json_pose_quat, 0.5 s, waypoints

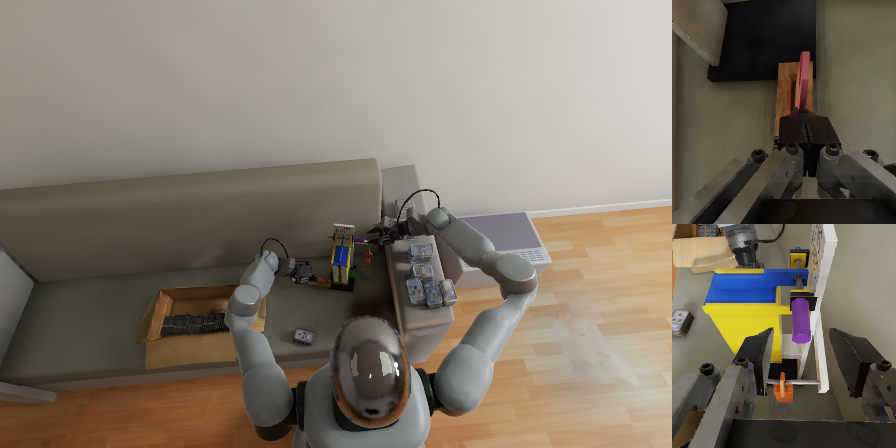R 618 -119 340, 20 80 -57, 97 -24 1, 45. L 582 121 61, 0 -65 -76, -97 18 -16, 4. Camera -102 50 1534, 56 -3 -83, -9 -100 -3
{"right": {"position": [0.618, -0.119, 0.340], "rotation": [0.283, -0.697, -0.547, -0.366], "gripper": 0.045}, "left": {"position": [0.582, 0.121, 0.061], "rotation": [0.214, 0.579, -0.737, 0.275], "gripper": 0.004}}

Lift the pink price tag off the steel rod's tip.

{"right": {"gripper": 0.044}, "left": {"position": [0.584, 0.122, 0.057], "rotation": [0.213, 0.580, -0.737, 0.275], "gripper": 0.000}}
